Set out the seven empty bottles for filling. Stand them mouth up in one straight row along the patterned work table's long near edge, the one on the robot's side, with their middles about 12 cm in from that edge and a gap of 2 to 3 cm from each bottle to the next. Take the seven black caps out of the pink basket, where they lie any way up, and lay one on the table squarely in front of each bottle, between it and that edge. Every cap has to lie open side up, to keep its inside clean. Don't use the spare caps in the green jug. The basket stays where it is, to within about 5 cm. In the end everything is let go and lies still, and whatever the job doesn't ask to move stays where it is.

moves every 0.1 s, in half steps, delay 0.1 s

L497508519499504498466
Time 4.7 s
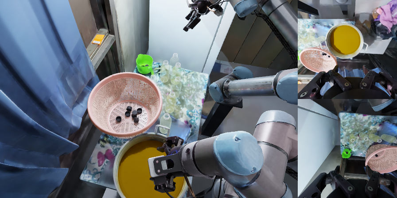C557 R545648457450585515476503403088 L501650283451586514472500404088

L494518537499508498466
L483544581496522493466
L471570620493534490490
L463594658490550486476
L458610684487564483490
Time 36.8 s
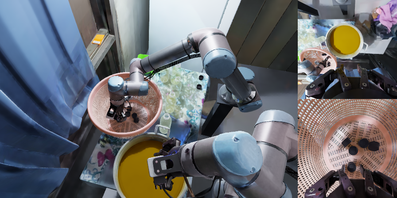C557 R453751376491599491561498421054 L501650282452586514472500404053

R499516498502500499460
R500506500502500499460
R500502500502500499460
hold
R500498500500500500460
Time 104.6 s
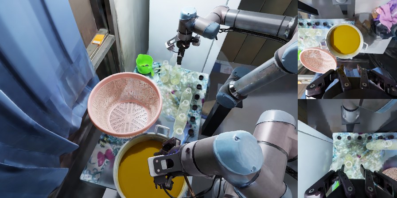C557 R546705451500600500470501405056 L501650283451586514472500404052

R501512518
R500508508
R501504504
hold
hold
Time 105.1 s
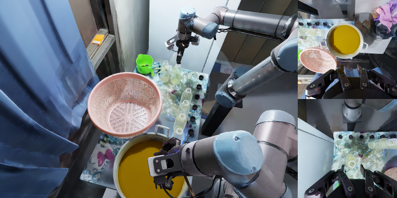C557 R546706453500600500470500405056 L501650283451586514472500404052

hold
R498526499
R496552495
R496572495
R496584495
R499568496
R499548498
R499526498500500500460
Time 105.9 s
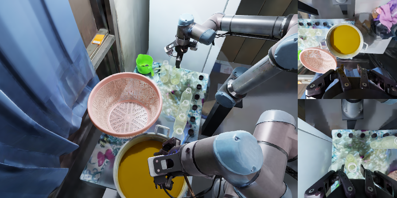C557 R546717452500600500470500405056 L501650283451586514472500404052

R500512500500500500460
R500504500500500500460
hold
R500500500500500500460
R500500500500500500471
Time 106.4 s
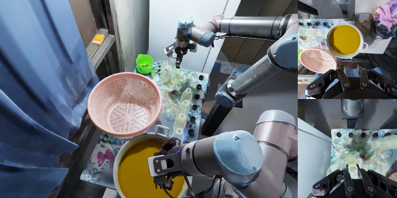C557 R546718452500600500470500405028 L501650283451586514472500404052

R500500500500500500473
R500500500500500500473
R501486498500500500473
R503472497501500498490
R525450472504502486490
R548432447508502475490
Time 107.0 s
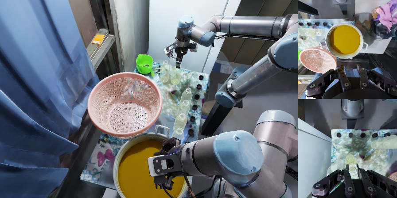C557 R546716452501600500470500405028 L501650283451586514472500404052

R573436411508502475490
R592444381507500479490
R589476363502500499490
R580506353496500516490
R560536373495500520490
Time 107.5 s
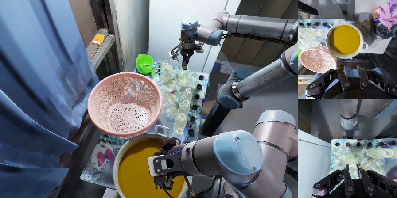C557 R556709438509600503470506405028 L501650283451586514472500404052

R543556395493500521490
R526556428496500514490
R515552456496500509490
R508536477
R503522489
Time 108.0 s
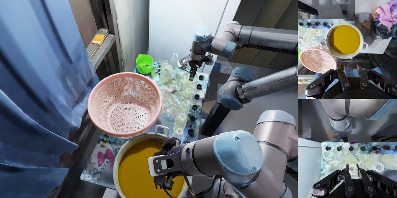C557 R562716424501600500470500405028 L501650283451586514472500404052

R501512496
R499506498
hold
hold
hold
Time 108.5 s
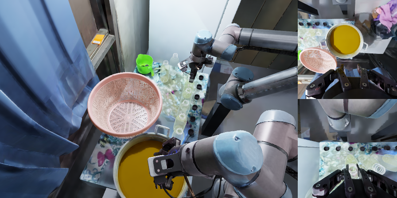C557 R562718423500600500470500405028 L501650283451586514472500404052

hold
hold
R500500500500500500529
R500500500500500500529
R500484500500500500529
R500466500500500500529
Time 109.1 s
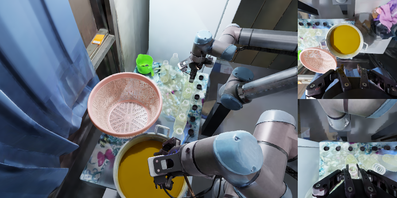C557 R562718423500600500470500405034 L501650283451586514472500404052

R482428509504494499522
R462394519508488498508
R425384550511482495500
R391384578513478494500
R370406613509484495500
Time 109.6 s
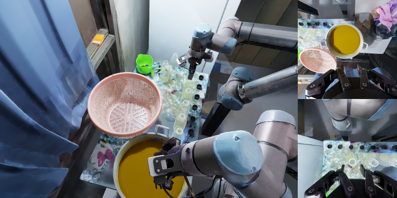C557 R557705426501600503474503403057 L501650283451586514472500404052

R359430641505490496500
R362468653500502500500
R365498658494510502500
R385528638493514504500
R400548617491516505500
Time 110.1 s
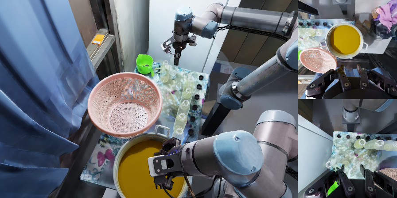C557 R536699447502600504476504403057 L501650283451586514472500404052

R428552584493514504500
R450550560495510504500
R468536536496506501500
R483524521
R491512511
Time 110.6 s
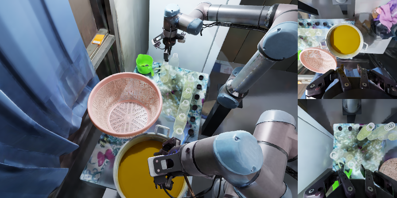C557 R527706457500600500470500404057 L501650283451586514472500404052

R496506507
R497502505
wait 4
R499524498
R498550492
R500570492
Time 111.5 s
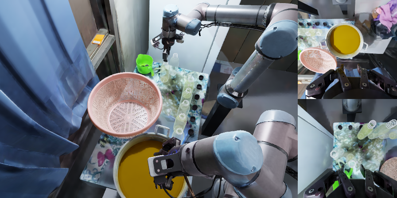C557 R526708458500600500470500405056 L501650283451586514472500404052

R500584492
R500568494
R501548496
R503526495500500500460
R503512497500500500460
